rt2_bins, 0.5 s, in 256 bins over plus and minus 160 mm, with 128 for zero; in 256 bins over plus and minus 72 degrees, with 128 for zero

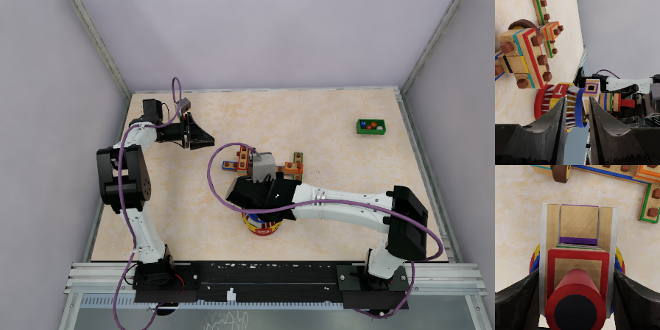R 204 15 148, 70 8 -71, 12 -99 0, 65. L 394 179 167, 18 -97 -17, -15 -20 97, 22. Camera -157 25 959, 50 4 -87, 1 -100 -4

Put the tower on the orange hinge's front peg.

0 128 128 130 128 126 121 43 128 128 128 128 128 128 196
